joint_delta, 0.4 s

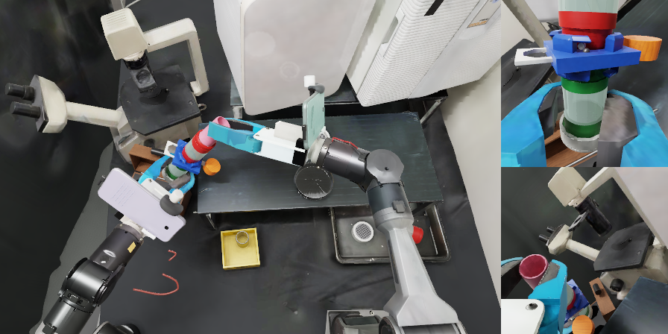R joints 3 84 -71 88 61 80, 382 -2 358, 48 87 -12, 64 -43 -63, 34. L joints -29 61 -52 10 24 154, 370 107 214, 81 -41 -41, -57 -71 -41, 33. Camera 57 -44 910, 40 -2 -92, -5 -100 0

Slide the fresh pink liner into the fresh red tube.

R522497497480477423499 L500500500500500500467
